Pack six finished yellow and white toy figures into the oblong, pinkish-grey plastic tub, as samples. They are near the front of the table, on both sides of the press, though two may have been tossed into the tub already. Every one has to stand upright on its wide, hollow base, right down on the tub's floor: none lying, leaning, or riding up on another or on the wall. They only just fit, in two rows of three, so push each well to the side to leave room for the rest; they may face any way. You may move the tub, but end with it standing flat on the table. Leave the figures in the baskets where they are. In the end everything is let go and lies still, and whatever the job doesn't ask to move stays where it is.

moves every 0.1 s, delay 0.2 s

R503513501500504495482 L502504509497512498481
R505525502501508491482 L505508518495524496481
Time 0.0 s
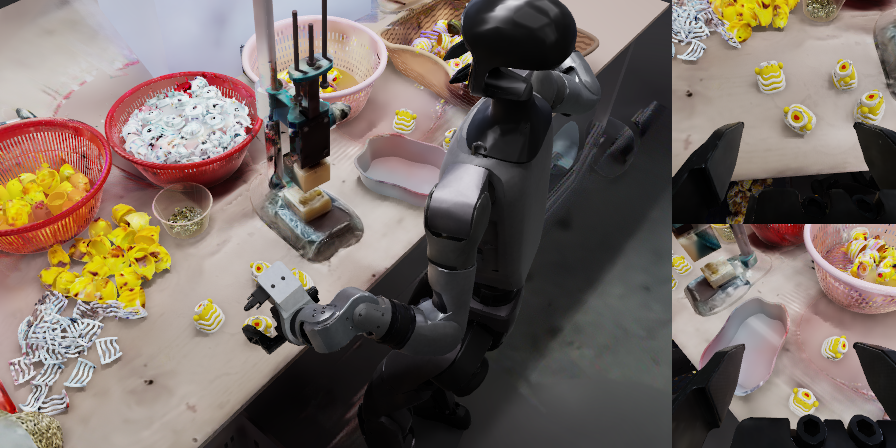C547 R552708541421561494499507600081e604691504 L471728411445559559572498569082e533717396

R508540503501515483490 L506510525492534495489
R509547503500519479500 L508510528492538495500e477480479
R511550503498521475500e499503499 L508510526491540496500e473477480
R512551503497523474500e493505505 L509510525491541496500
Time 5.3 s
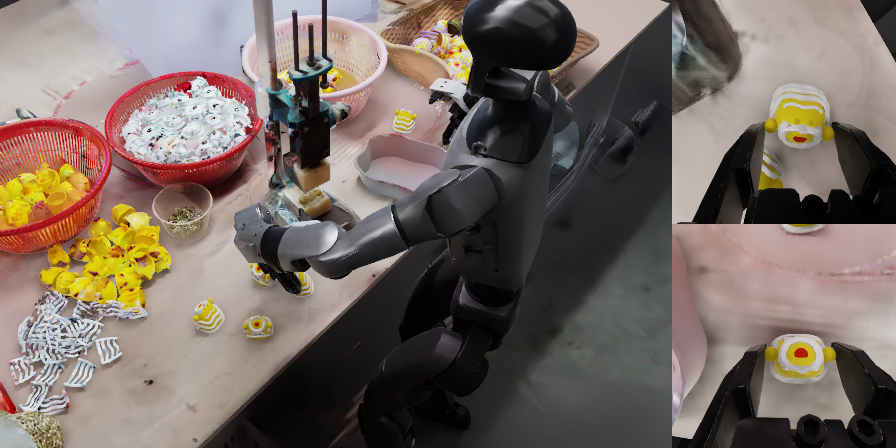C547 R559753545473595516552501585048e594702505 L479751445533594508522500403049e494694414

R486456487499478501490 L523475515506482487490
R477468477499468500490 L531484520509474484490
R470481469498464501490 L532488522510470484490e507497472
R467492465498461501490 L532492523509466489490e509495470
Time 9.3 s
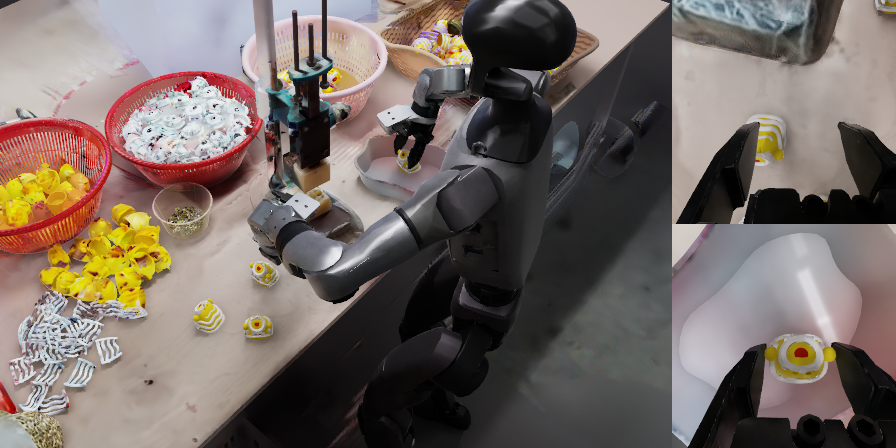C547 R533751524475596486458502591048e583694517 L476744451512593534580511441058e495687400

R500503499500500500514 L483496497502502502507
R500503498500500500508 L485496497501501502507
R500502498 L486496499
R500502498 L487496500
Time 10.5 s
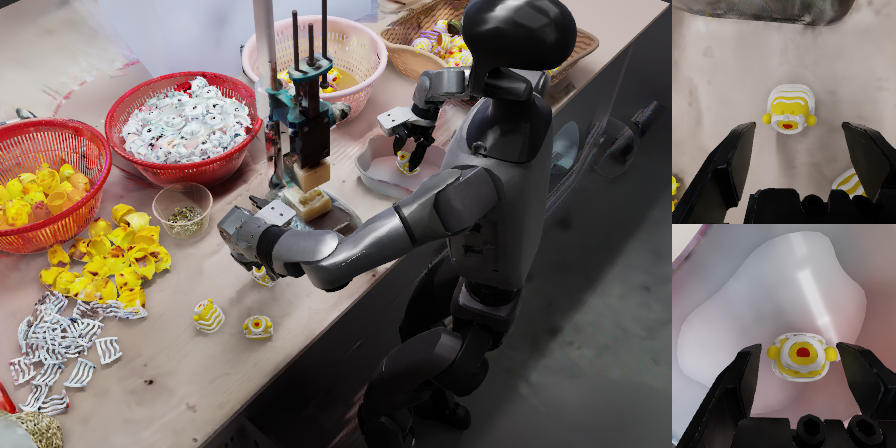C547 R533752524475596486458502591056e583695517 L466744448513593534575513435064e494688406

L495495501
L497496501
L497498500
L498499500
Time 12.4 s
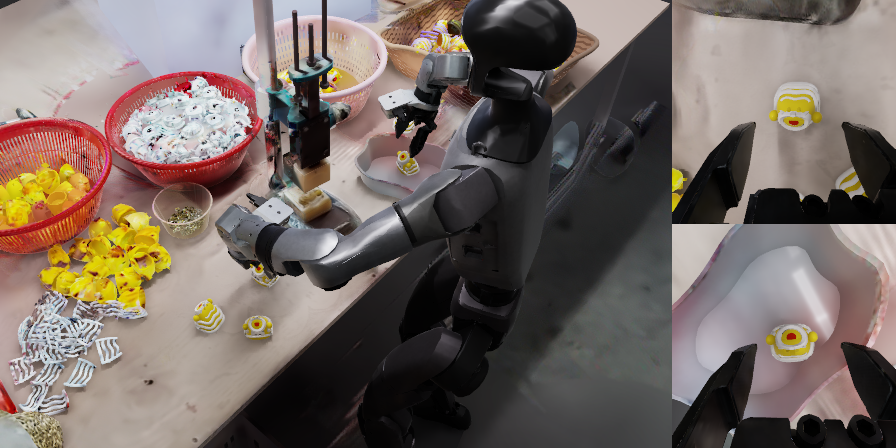C547 R533742526472596490471502596063e584693517 L465743448512593535575515436064e493688406

R503499516498541505500
R503499517499541505500
R503498515499541505500
R501497508497539507500
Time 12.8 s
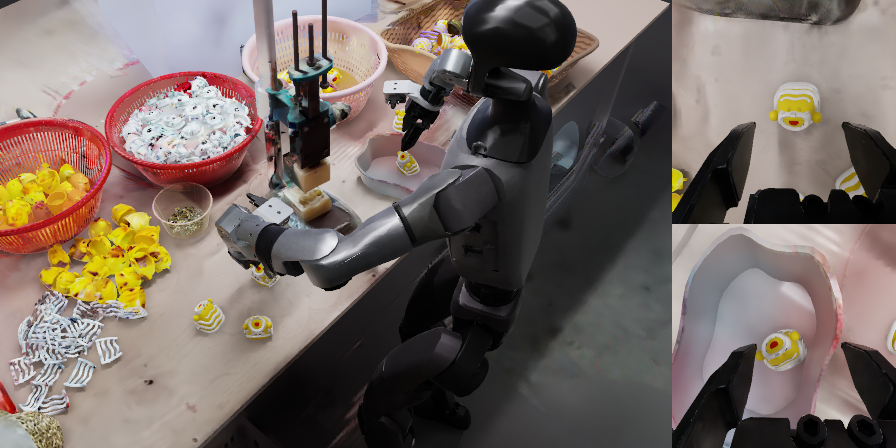C547 R532742530464593503518504598063e582701513 L465743448512593535575515436064e493688406

R499497505496541509500
R500497506497540509500
R501496511500539508500e503513483
R501496513502540507500e502511483
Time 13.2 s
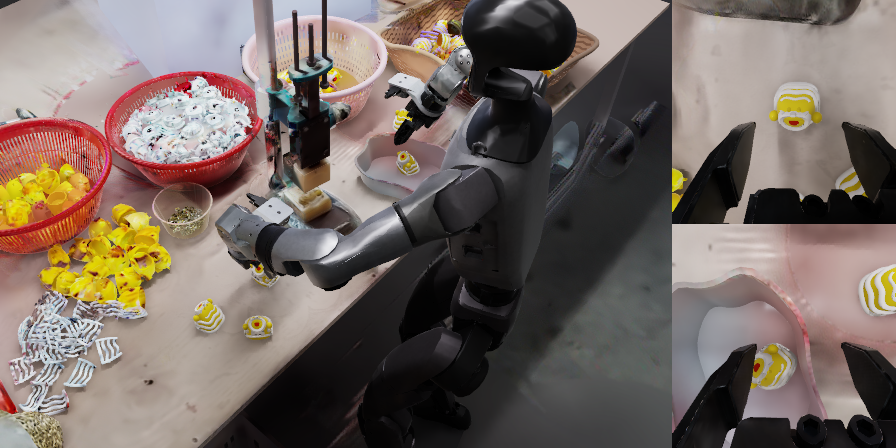C547 R533743534464591521562506578063e581707508 L465743448512593535575515436064e493688406

R499497511503540507500
R497498509504540507500
R500498513506540505500
R502499515506540503500
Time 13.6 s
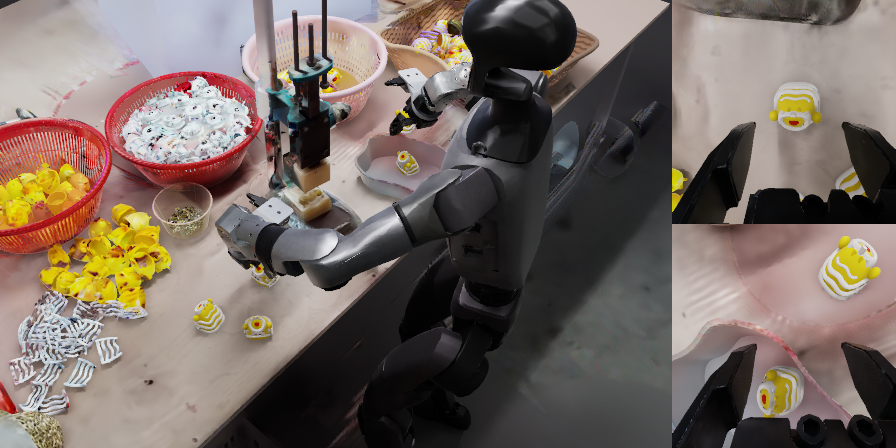C547 R533743538472588539591511540063e579712501 L465743448512593535575515436064e493688406

R503499515507540502500
R504499516507540501500
R504501515507539500500
R505503530505527500500
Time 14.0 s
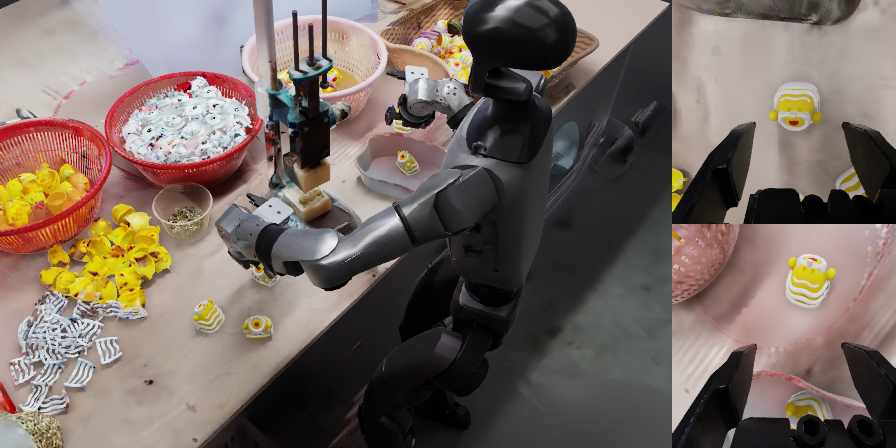C547 R533743544492584554599514493063e569717494 L465743448512593535575515436064e493688406

R506505543503515499500
R505505545502506499500e486487526
R502507536e488488520
R500506518
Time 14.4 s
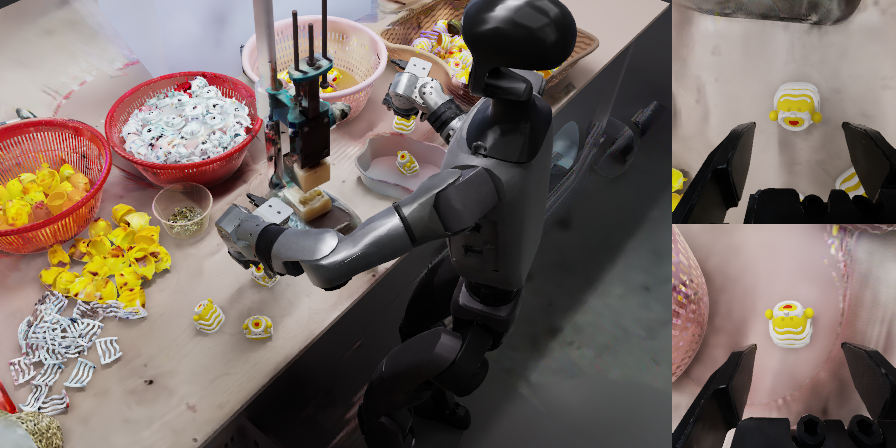C547 R535744556511581558592514463063e561715496 L465743448512593535575515436064e493688406

R499502509
R495499501
R494497501
R493496501501497501500
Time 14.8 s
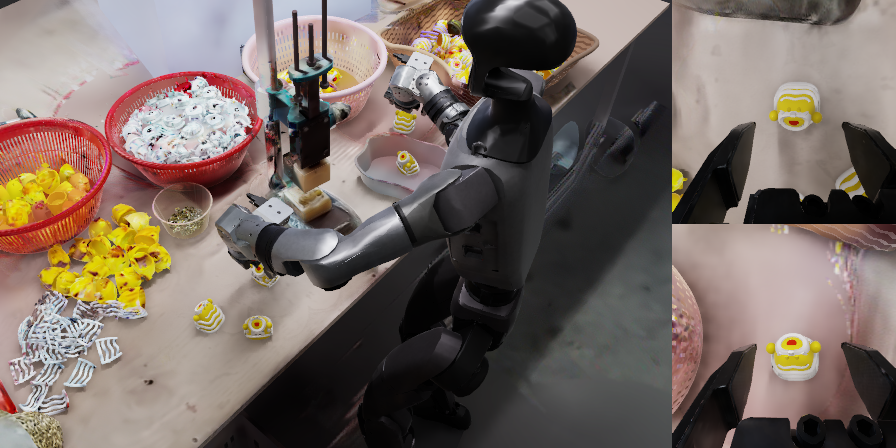C547 R537746562513581557591513461063e559713500 L465743448512593535575515436064e493688406

R493496501501497501500
R494497501
R495497501
R496498500
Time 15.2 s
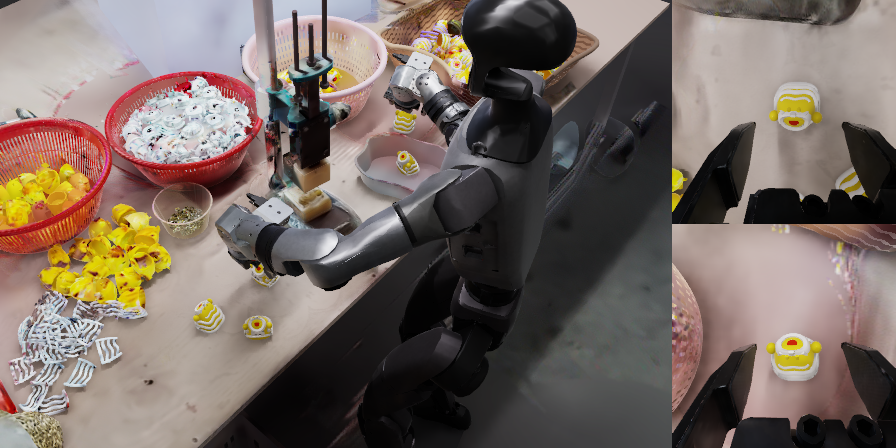C547 R536746562512581557591513462063e559713501 L465743448512593535575515436064e493688406

R498499500
hold
hold
hold
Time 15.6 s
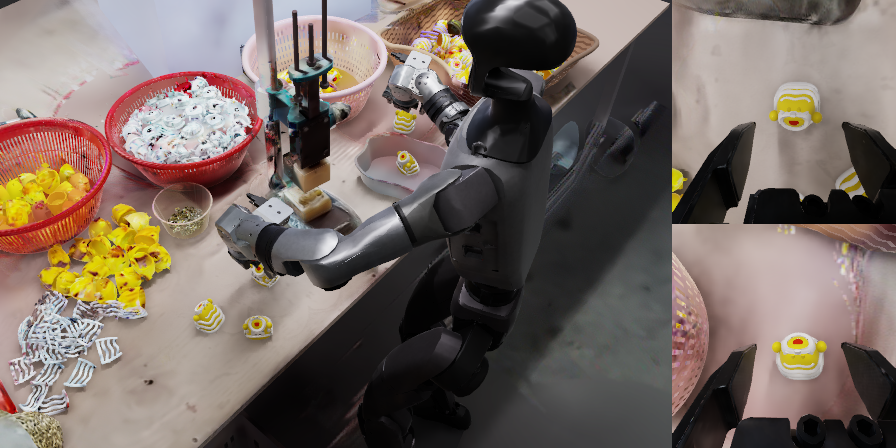C547 R535745562511581558592514463063e559713501 L465743448512593535575515436064e493688406

R501507501
R501512502
R502515502500502499500
R504514502
R503512502
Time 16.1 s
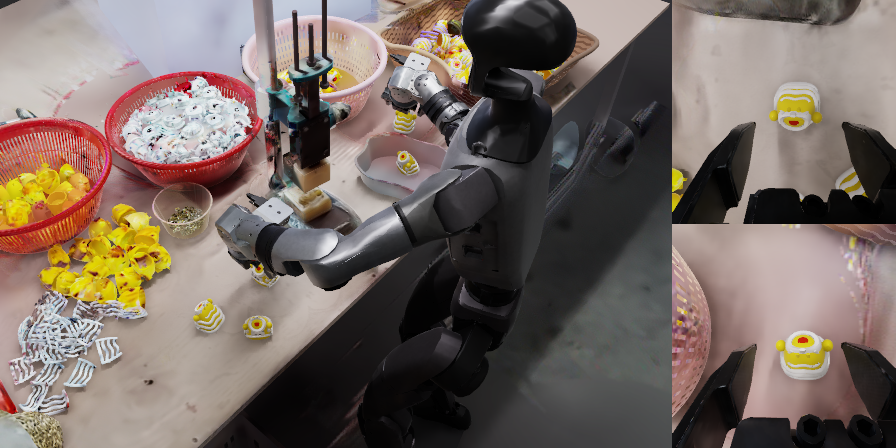C547 R535747563509581558592516463063e559713501 L465743448512593535575515436064e493688406

R501510502
R501509502
R502506501
R502505502
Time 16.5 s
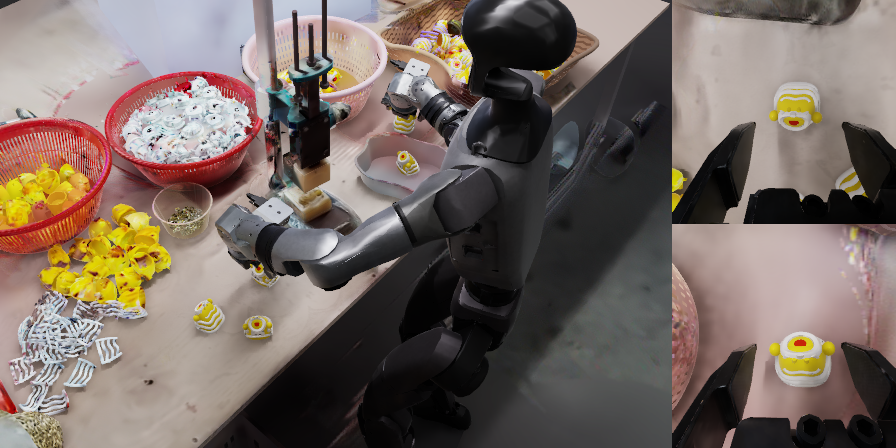C547 R535751563510581558591515462063e558712501 L465743448512593535575515436064e493688406

R501505502
R501506502
R502504502500500498471
R502503501500500498471
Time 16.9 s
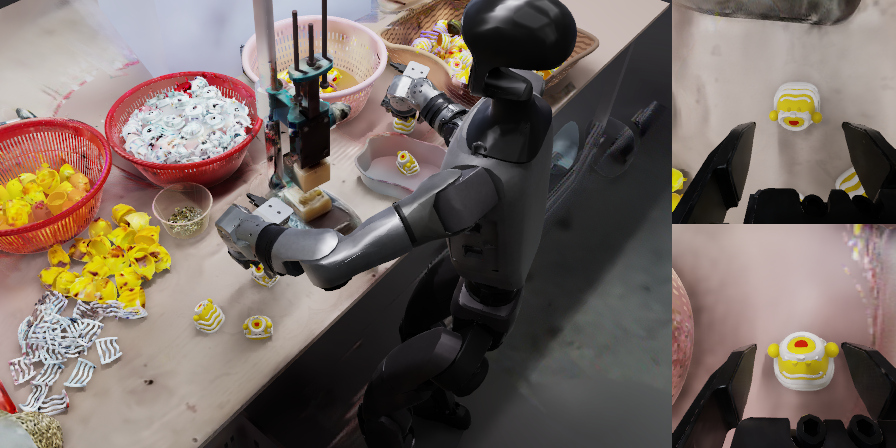C547 R535753564510581558591515462063e558712501 L465743448512593535575515436064e493688406

R502502501500500499483
R501501500500500499486
R501501500500500499486
R502502499500500499486
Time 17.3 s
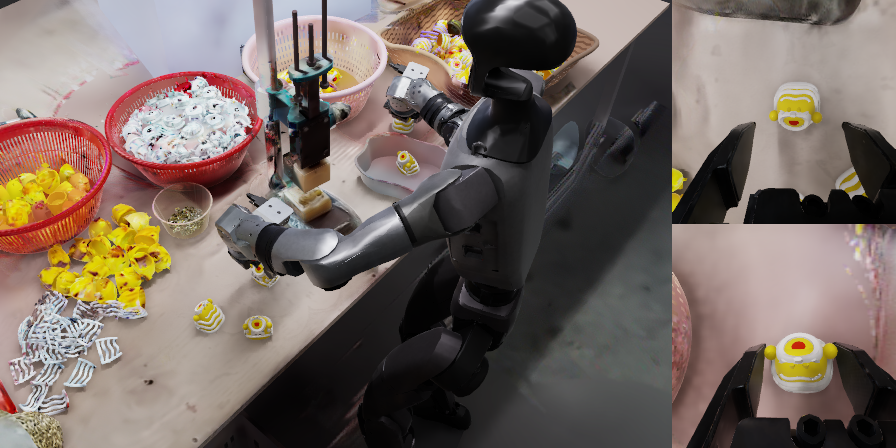C547 R535753564511581558591515462049e558712501 L465743448512593535575515436064e493688406

R502501499
R501501499
hold
hold
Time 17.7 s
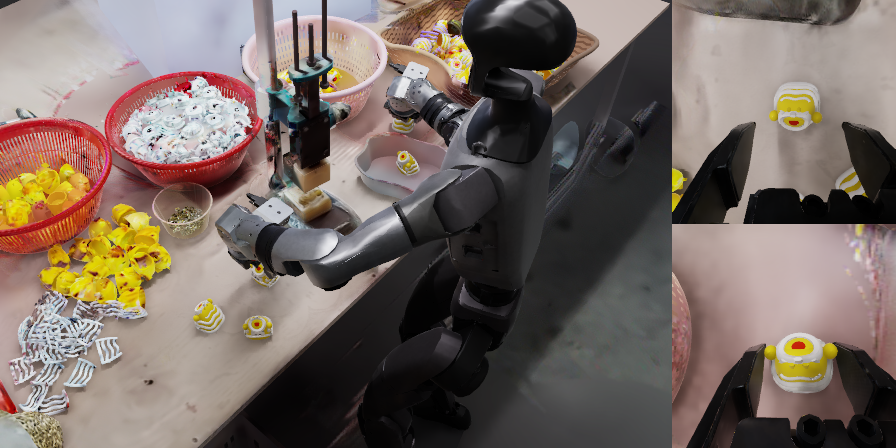C547 R535753564511581558592515462049e558712501 L465743448512593535575515436064e493688406

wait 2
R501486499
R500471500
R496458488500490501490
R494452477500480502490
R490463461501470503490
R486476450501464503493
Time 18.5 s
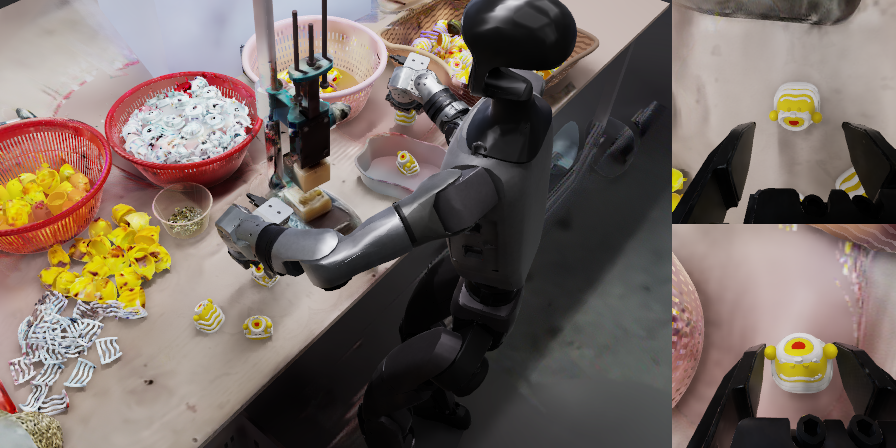C547 R536745562510581558594512468045e560713500 L465743448512593535575515436064e493688406

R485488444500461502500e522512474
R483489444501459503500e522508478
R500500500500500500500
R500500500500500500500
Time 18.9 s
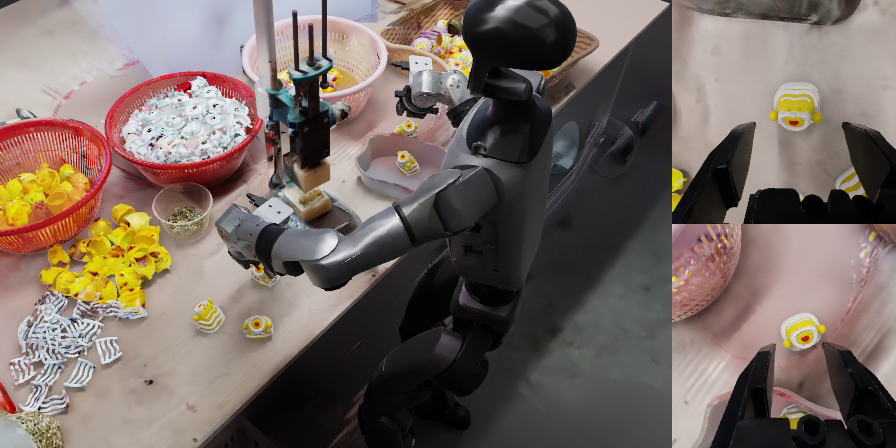C547 R534739544486582556599513506034e568717494 L465743448512593535575515436064e493688406

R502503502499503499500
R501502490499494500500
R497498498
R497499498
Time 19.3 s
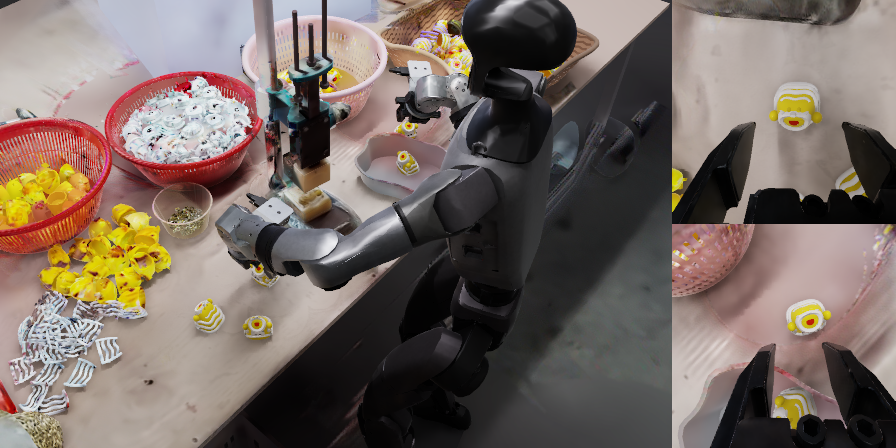C547 R534739542484582555599512511034e568717492 L465743448512593535575515436064e493688406

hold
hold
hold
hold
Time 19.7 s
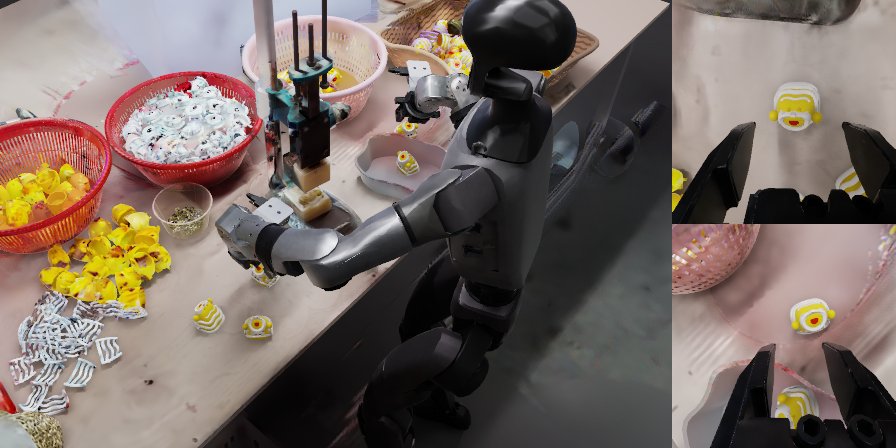C547 R533738542483582555598513512034e568718492 L465743448512593535575515436064e493688406

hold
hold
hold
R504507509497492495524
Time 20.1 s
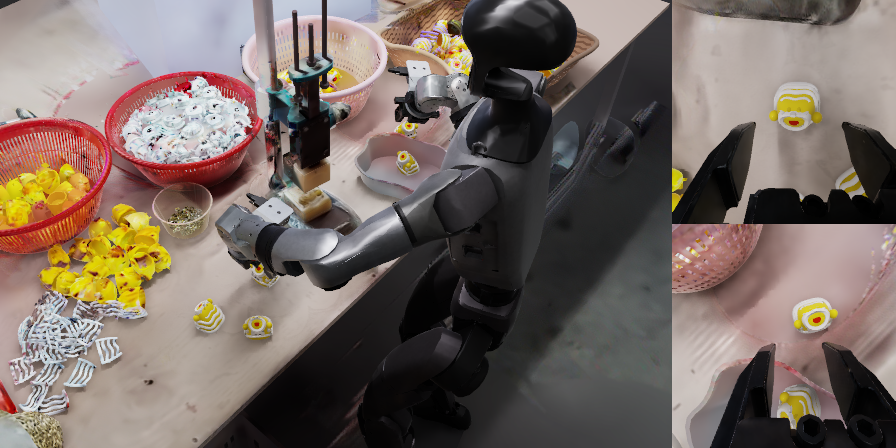C547 R533738541482582554598513513034e569717492 L465743448512593535575515436064e493688406

R508515518495484490524
R510521523493479487513
R508524519491480487500
R505517511494487491500
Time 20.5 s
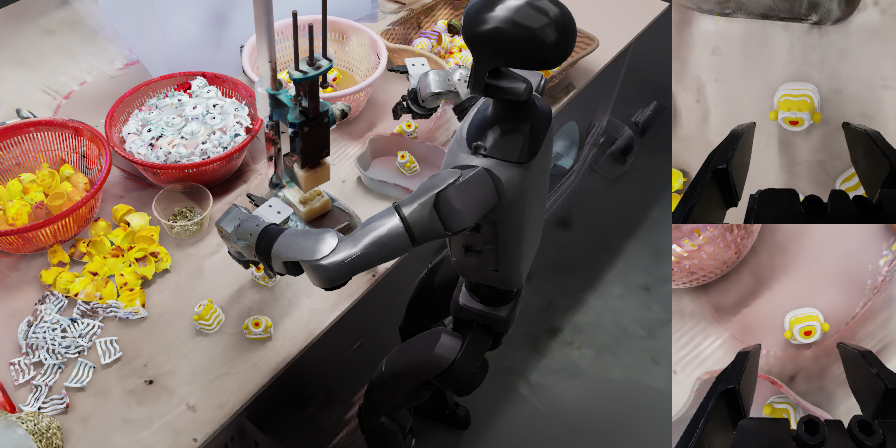C547 R535740546482584551597506524057e571715498 L465743448512593535575515436064e493688406

R504510503496495495500e505492510
R501505499
hold
hold
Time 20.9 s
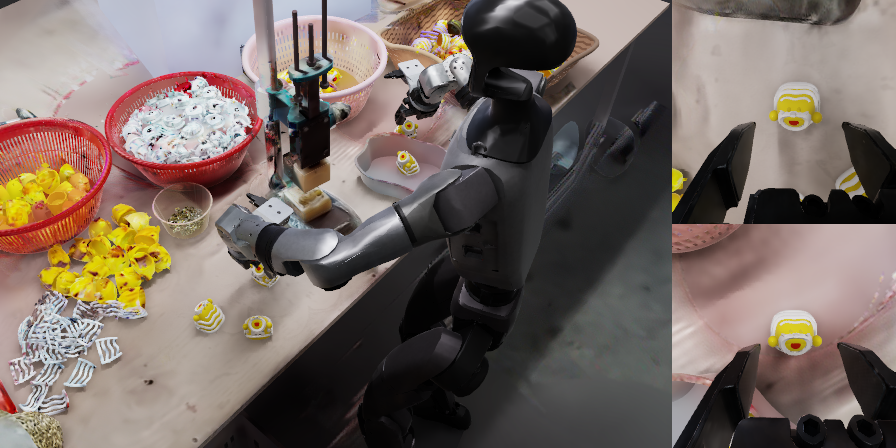C547 R537745549483589543592499538057e573711505 L465743448512593535575515436064e493688406

hold
R501499502
hold
hold
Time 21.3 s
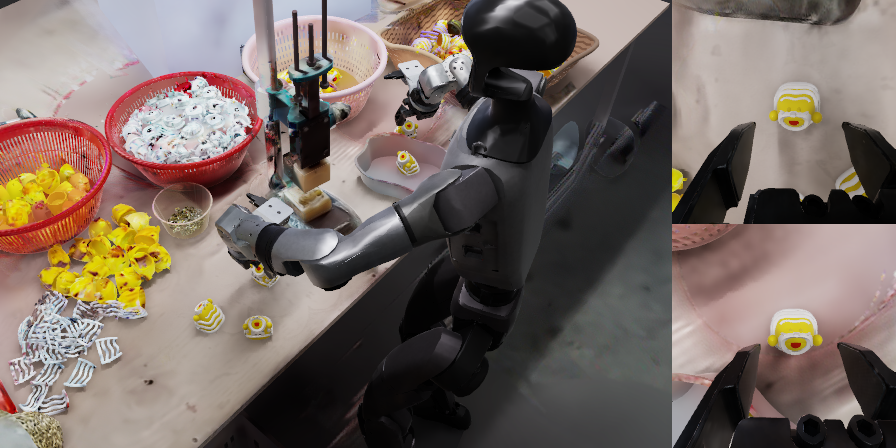C547 R537746549484589542592499538057e574711505 L465743448512593535575515436064e493688406

hold
hold
R499506501
R498511502
R499513503
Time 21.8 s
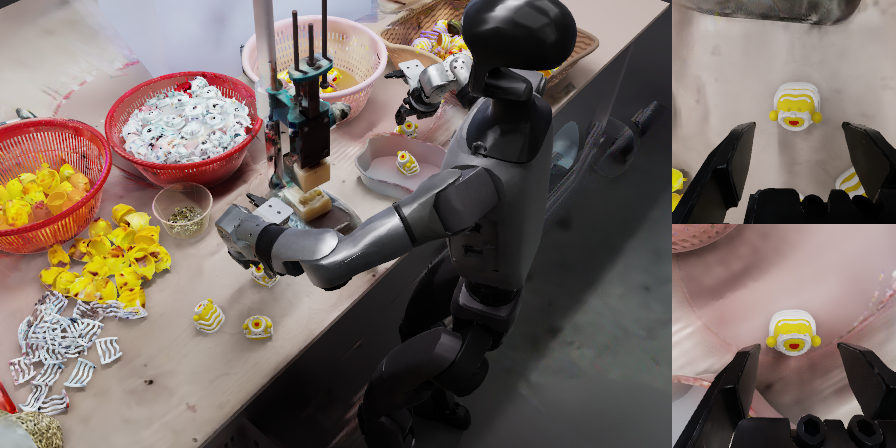C547 R537746550483589542593500538057e574710505 L465743448512593535575515436064e493688406

R501513502
R501511502
R501510502
R501509502
